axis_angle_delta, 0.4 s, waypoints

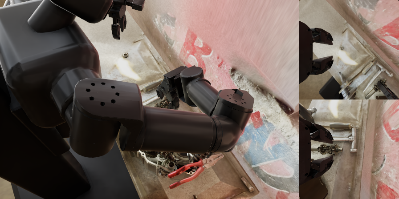R 347 4 28, 0 19 -98, 3 -98 -19, 54. L 335 394 166, 0 0 -100, -75 -67 0, 48. Camera -20 -440 905, 30 47 -83, 84 -54 0

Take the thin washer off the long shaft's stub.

right position: -3.9 -0.2 1.3; rotation: -1.00 0.03 0.03 8.3; gripper: 5.5
left position: 0.0 0.0 0.0; rotation: 0.24 0.36 -0.90 0.1; gripper: 4.7
